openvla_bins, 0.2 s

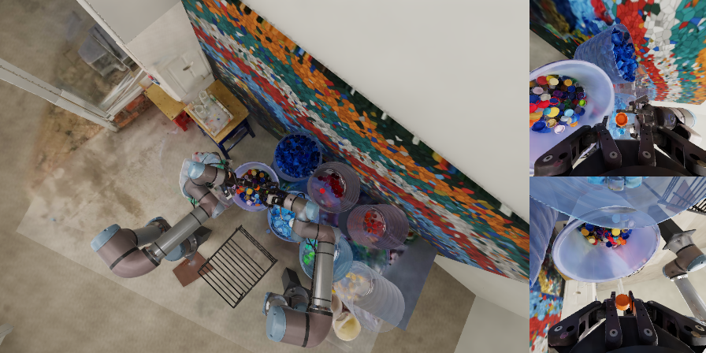R -30 63 1224, -80 -30 51, -48 83 -27, 28. L -61 46 1206, 80 25 55, 56 6 -83, 55. Camera 1569, 0 -9 -100

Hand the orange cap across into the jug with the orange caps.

130 127 128 128 128 129 1 128 128 128 128 128 128 158
